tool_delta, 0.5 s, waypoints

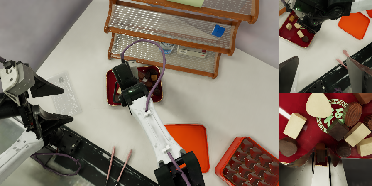R -34 735 192, -8 92 39, 98 1 18, 17. L -193 442 96, 84 44 32, 46 -24 -86, 86. Camera 761, 0 96 27, 100 0 0

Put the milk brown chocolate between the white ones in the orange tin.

R522503437500500500494 L500500500
